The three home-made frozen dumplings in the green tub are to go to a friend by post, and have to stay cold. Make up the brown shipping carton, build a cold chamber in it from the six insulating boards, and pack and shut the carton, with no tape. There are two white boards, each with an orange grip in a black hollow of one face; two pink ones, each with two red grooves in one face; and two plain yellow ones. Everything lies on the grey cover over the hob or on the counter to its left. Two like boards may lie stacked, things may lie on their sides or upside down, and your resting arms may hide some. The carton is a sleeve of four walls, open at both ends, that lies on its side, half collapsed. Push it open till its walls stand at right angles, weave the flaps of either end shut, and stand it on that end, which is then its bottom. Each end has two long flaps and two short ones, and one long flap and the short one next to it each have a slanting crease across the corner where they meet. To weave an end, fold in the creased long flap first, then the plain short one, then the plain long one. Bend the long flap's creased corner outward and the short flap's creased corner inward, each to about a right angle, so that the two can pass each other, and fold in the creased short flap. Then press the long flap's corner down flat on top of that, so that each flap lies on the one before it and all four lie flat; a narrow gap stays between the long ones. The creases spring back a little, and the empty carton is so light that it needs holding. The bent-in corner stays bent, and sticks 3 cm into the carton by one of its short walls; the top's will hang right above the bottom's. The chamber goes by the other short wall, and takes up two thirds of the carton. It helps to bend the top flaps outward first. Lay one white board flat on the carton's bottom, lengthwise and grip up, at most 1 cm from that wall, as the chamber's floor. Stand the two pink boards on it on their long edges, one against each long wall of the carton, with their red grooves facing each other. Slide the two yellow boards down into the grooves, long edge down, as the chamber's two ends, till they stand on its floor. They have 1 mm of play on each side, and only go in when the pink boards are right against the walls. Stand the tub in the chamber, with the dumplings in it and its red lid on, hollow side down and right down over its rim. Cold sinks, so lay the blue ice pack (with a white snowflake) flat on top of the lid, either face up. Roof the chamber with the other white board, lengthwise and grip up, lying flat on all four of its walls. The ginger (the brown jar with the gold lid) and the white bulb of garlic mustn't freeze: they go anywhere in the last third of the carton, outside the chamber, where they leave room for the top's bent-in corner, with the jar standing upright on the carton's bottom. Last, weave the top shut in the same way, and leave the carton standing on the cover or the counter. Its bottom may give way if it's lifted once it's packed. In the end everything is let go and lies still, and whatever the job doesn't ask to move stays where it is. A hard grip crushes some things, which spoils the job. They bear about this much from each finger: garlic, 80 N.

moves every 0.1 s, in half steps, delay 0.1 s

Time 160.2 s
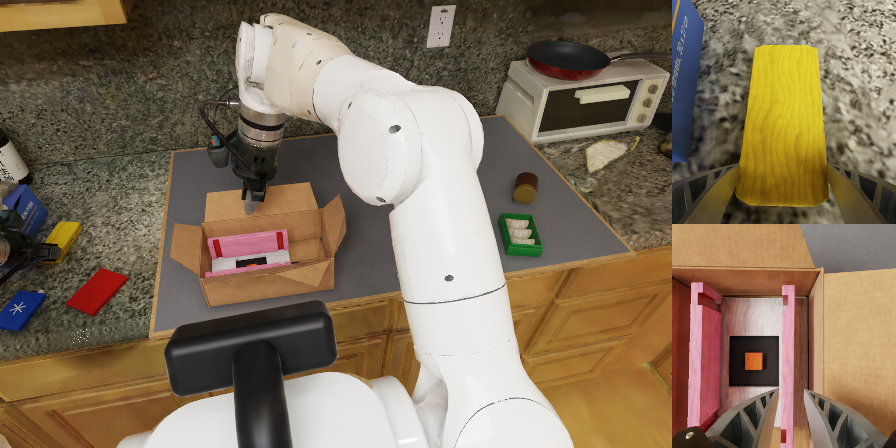C544 R459637401475597495480500598019e516558338 L338680412500576564600500499051e375597300

R499460494505476497540
R495472497507468496540
R494490493507464496529
R496502491507462494517
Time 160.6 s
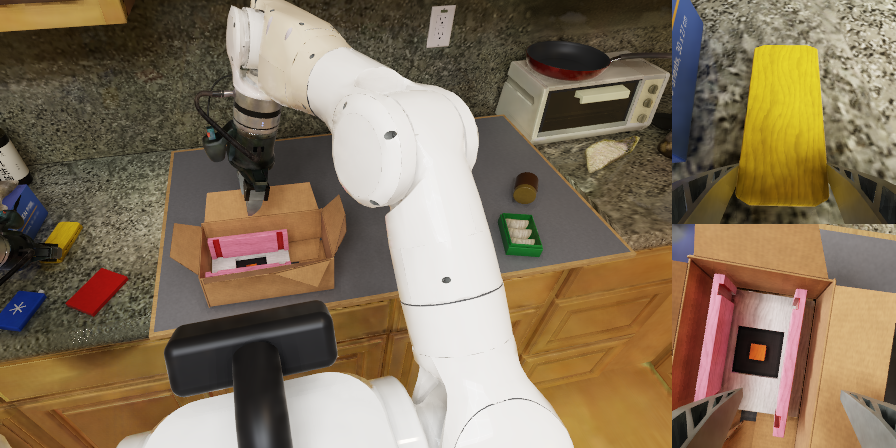C544 R459631400478597495463497593069e515557337 L338680412501577564600500499051e375597300

R496504491507462494506
R496504491507462494500
R496504491507464494500
R496504491507464494500
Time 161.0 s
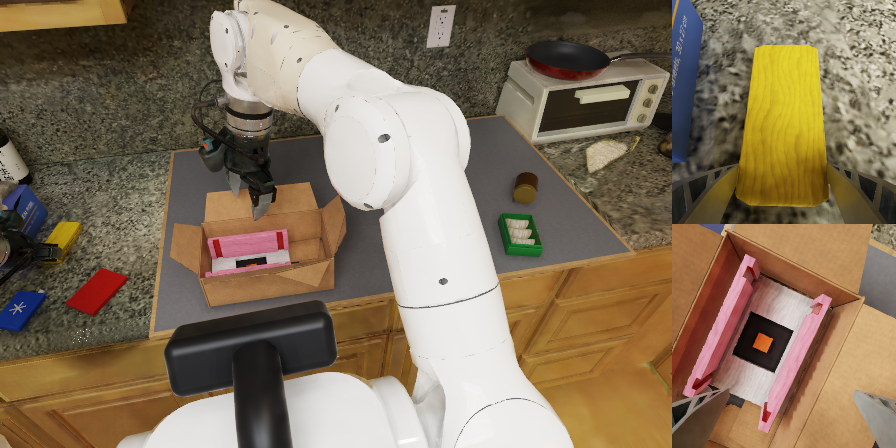C544 R459632399484599495439494579080e513557336 L338680412501577564600500499051e375597300

R498502488507462494500
R498502488507462494500
R496502491507462494500
R496502491507462496500
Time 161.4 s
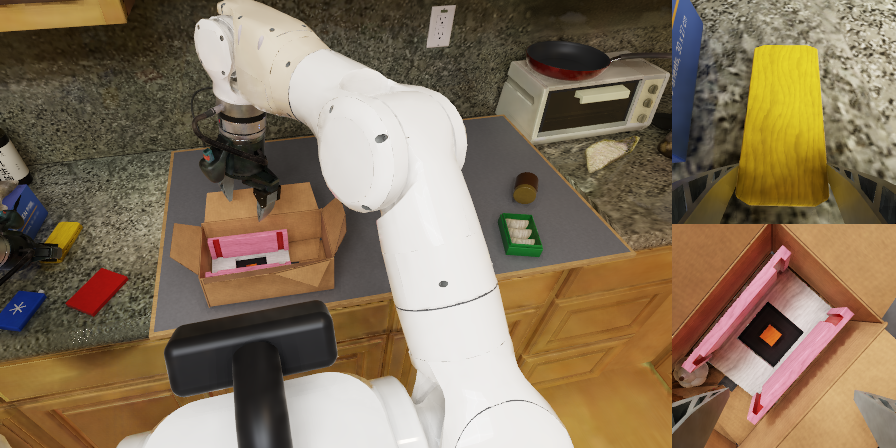C544 R459632397489599497419493559080e512557335 L338680412501577564600500499051e375597300

R496502489507462496500
R498500488507462494500
R496500491507462494500
R494502491507462494500
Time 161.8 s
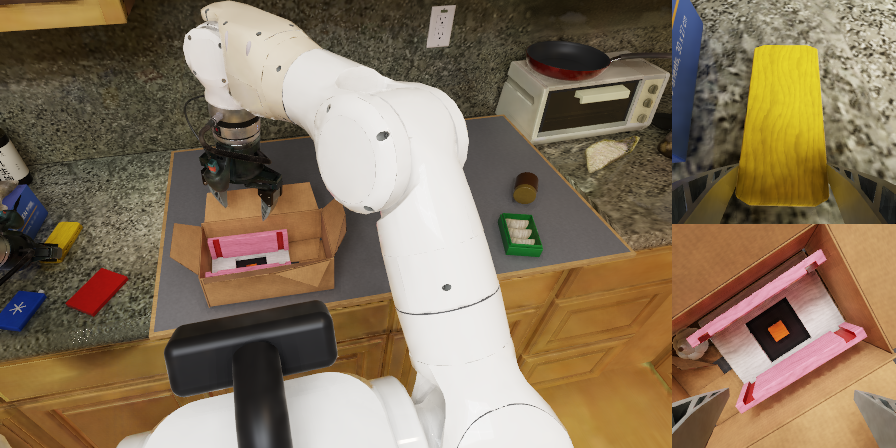C544 R459632396493600500406494534080e512555333 L338680412501577564600500499051e375597300

R496502489507462494500
R496502489507462496500
R496502489507462496500
R498504488507462494500
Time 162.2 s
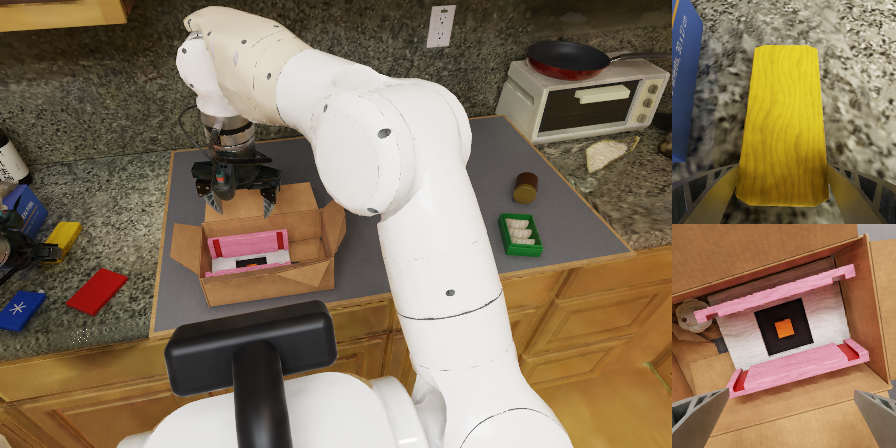C544 R458632394497600505400496506080e512553330 L338680412501577564600500499051e375597300

R498506488507462494500e521494504
R498522490504476497500e526502515
R499534494498492502500
R503538495498496500500
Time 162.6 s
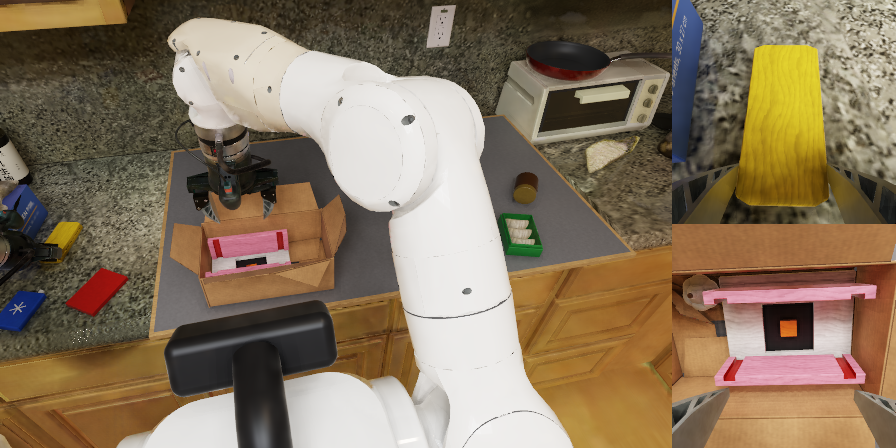C544 R457634393499600509401500485080e514551330 L338680412501577564600500499051e375597300

R499530494
R501524496e521514524
R501520496498498500500e524516528
R503520495
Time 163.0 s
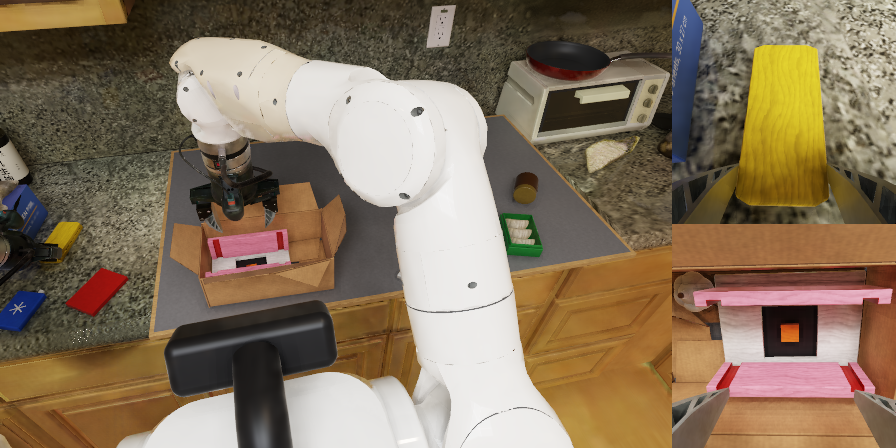C544 R457639393499599510402501482080e516552332 L338680412501577564600500499051e375597300

R504518497498498500500
R499518496
R499518496e514512518
R499512496e514512518
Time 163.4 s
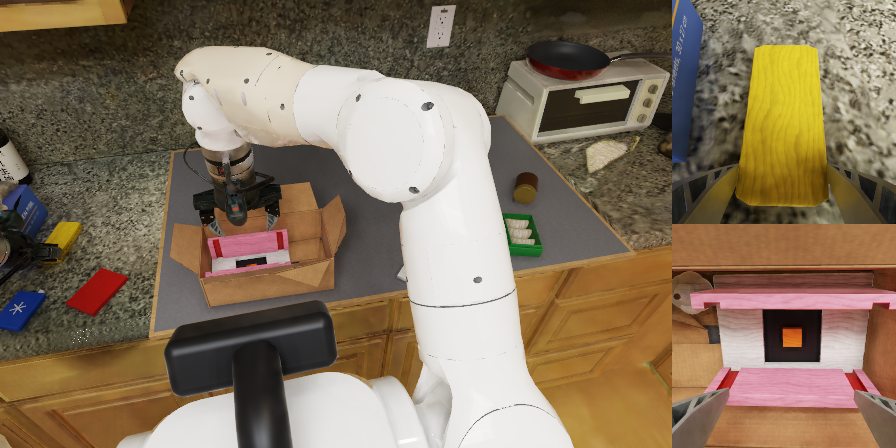C544 R457642393499599510402501481080e518554334 L338680412501577564600500499051e375597300

R501508496
R502504498
R499502496
R502502498
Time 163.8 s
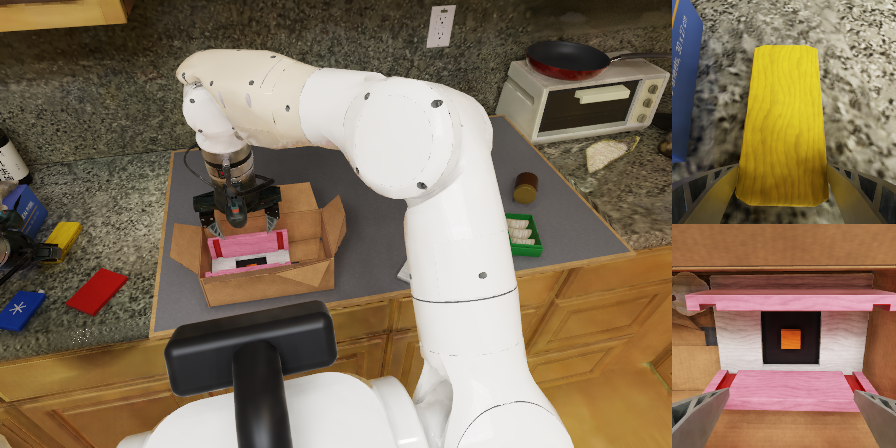C544 R457643393499600509402500481080e519555336 L338680412501577564600500499051e375597300

R502502498
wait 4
R497530505504498501500
R495560507509498502500
R499576504508498500500
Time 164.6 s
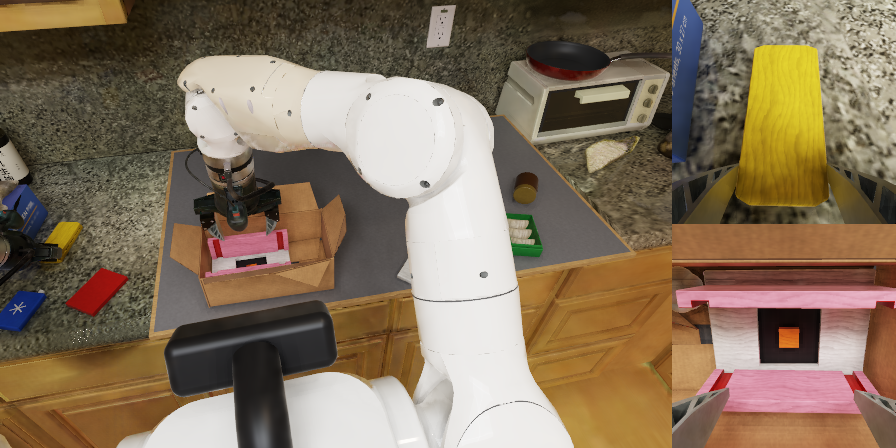C544 R457646393497599512402500481080e520555336 L338680412501577564600500499051e375597300

R501576506511498502500
R499562515517500503500
R498550521521500504500
R495526526515498503500e500510510
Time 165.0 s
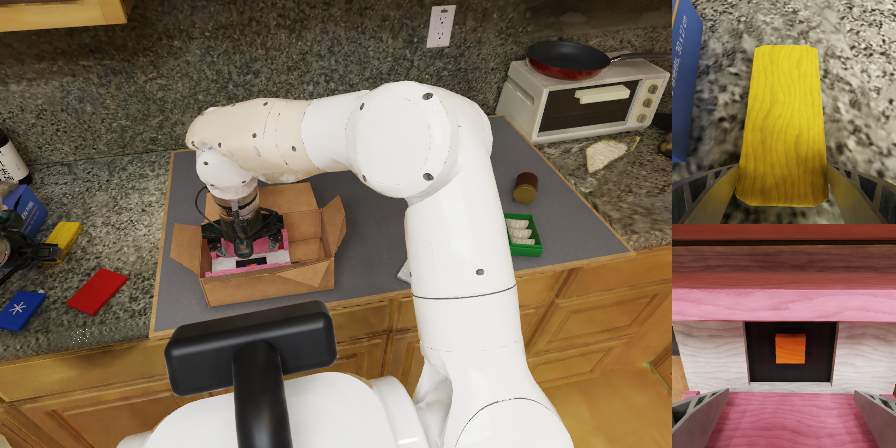C544 R456660397495597523402500481080e520557338 L338680412501577564600500499051e375597300

R497510523
R494500532
R493498536
R496500521
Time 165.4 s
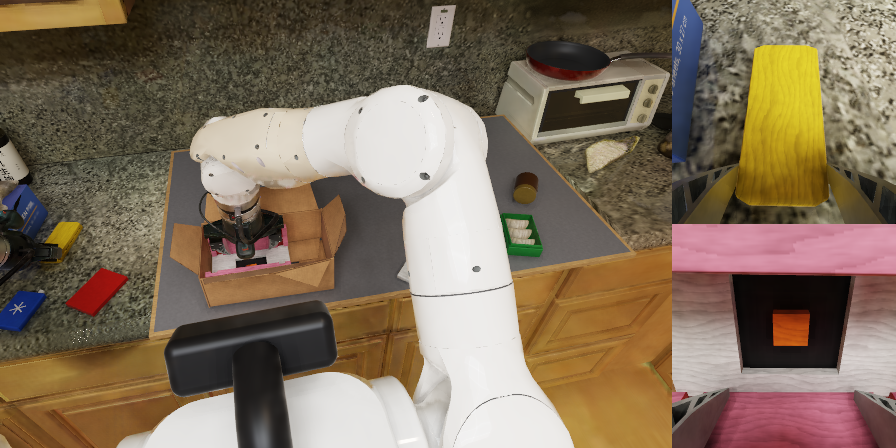C544 R455662402494596526402499480080e520559340 L338680412501577564600500499051e375597300

R497500507
R505500476489500496500
R510500451474500493500
R508498449468500492500
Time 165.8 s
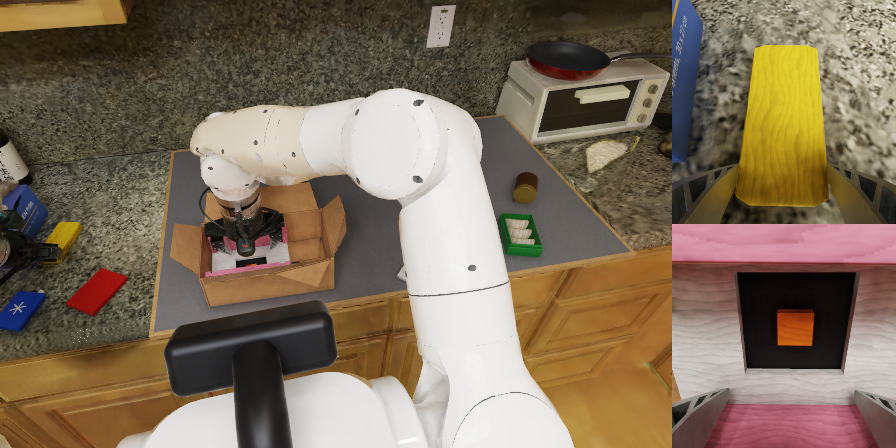C544 R456662399496598520402500480080e518561341 L338680412501577564600500499051e375597300

R508498458466500493500
R504500460466500493500
R504500460466502493500
R504500460466500493500e483550526
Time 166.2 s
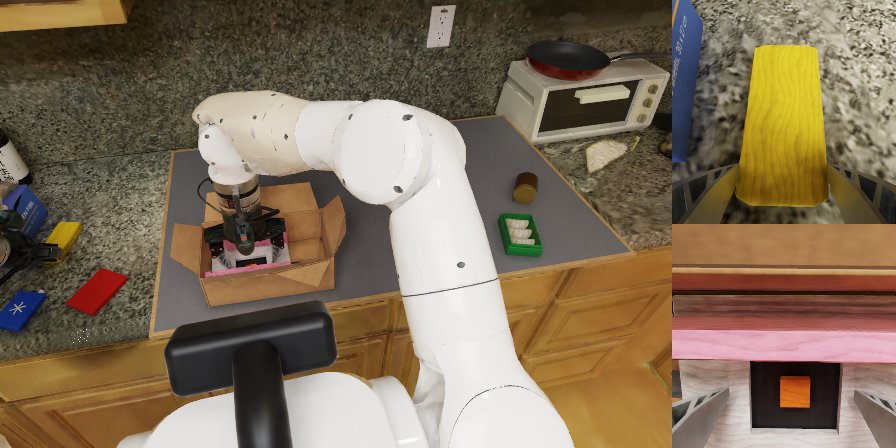C544 R458662389502600494402500480080e516566344 L338680412501577564600500499051e375597300

R504502460468500494500e483552526
R501504465479502498500
R504504471491500498500
R504500469
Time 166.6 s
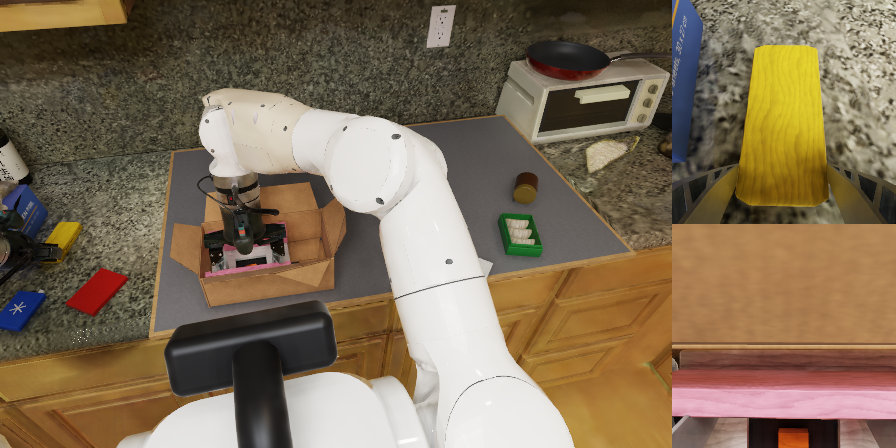C544 R460662381505597475402500480080e514572348 L338680412501577564600500499051e375597300

R506496470498500500500
R503494485
R502496498
R494488528513500503500
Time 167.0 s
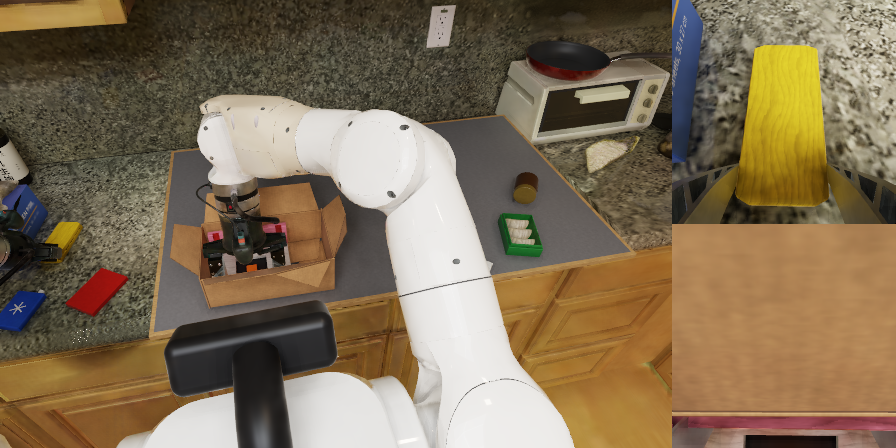C544 R460662376505596474402500480080e516569347 L338680412501577564600500499051e375597300

R489478555528500506500
R491440553530500506500
R495410536523500503500
R494392532521500504500
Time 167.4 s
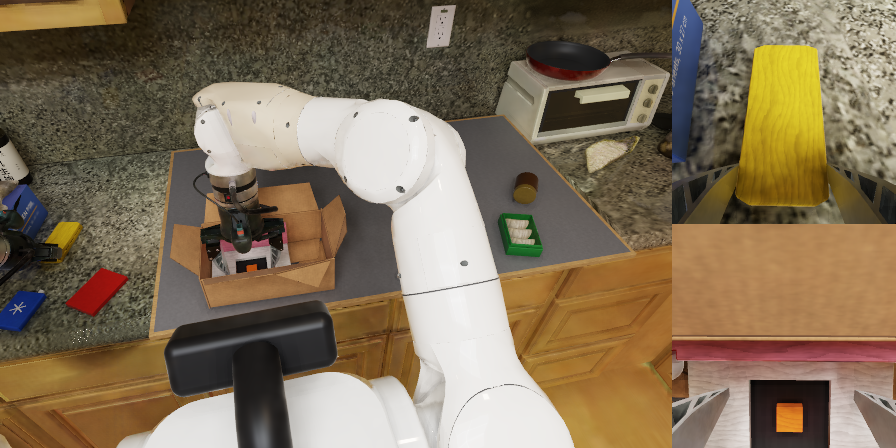C544 R459655384502599489402500480080e517564344 L338680412501577564600500499051e375597300

R494390530522502506500
R496430519515502503500
R498472509
hold
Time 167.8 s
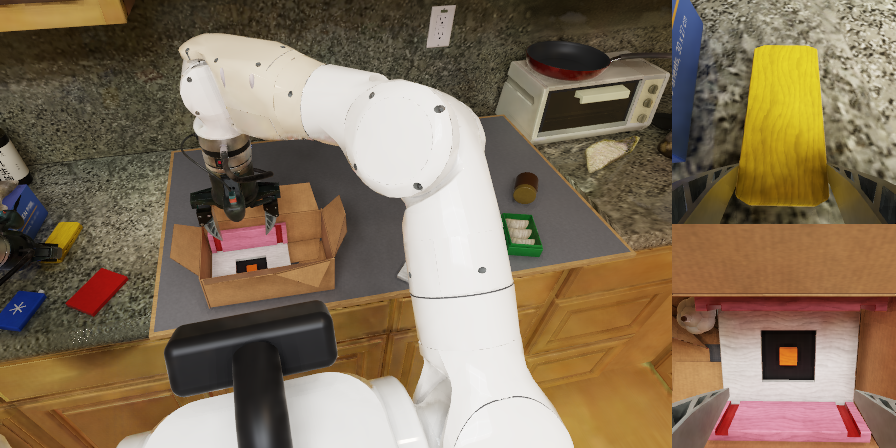C544 R458639389500600500402500480080e519557338 L338680412501577564600500499051e375597300

hold
hold
R497458505507504503460 L510456498499500496490
R495418507514508507460 L520412498501502494490
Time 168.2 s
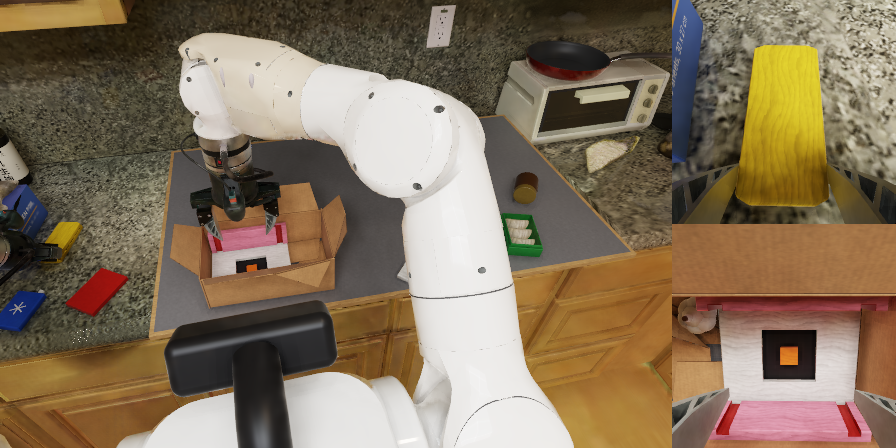C544 R458638389500600500402500481074e519557338 L339679412501577564600499499051e375596299

R490418512520512510468 L539410502503504487490
R495444513520514510487 L556444494502504481490
R496462509520512508500 L565464490499506478490e488498472
R499474506513506505500 L542472495501504485490
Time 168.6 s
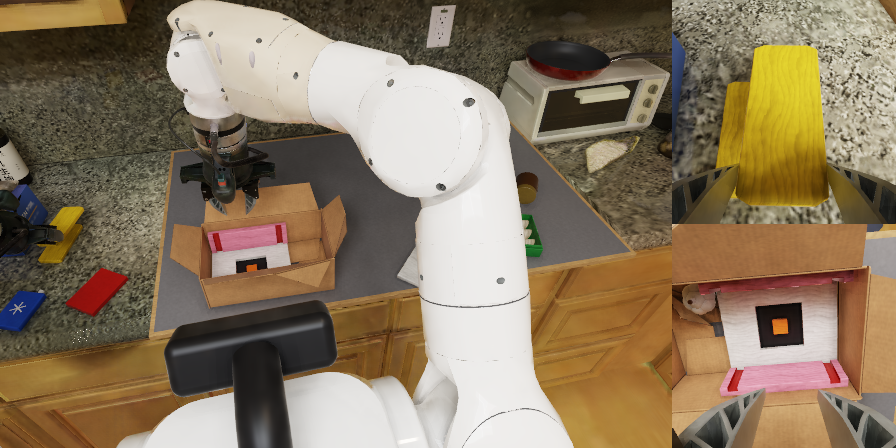C544 R456626391495599513401496489035e522550332 L347666410510577563599489497051e374591295

R497472507513506505500 L543468501503504485490
R496468509516512507500e505474464 L556472492500504482490
R494460509520512508500e506472458 L564458495503506477490
R495472505515506505500 L544470497503504485490
